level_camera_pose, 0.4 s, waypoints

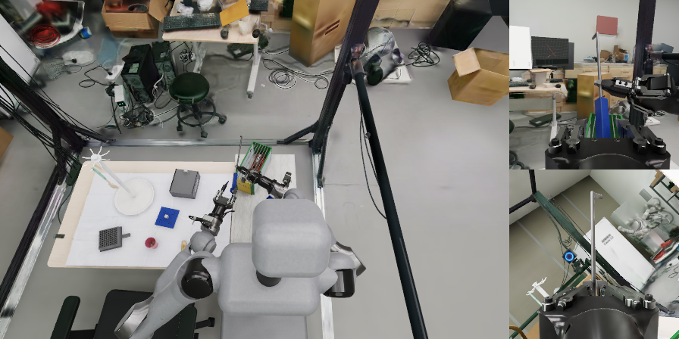R -92 1081 587, -87 -16 46, 24 69 68, 6. L -114 1124 521, 35 10 93, 94 -5 -35, 41. Camera 1365, -1 88 47, 100 1 0
R477770397413484546524569568006 L471781380535510593594495465041

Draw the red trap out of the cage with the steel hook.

R477769396419497558542567561000 L472783378528504596596500472042
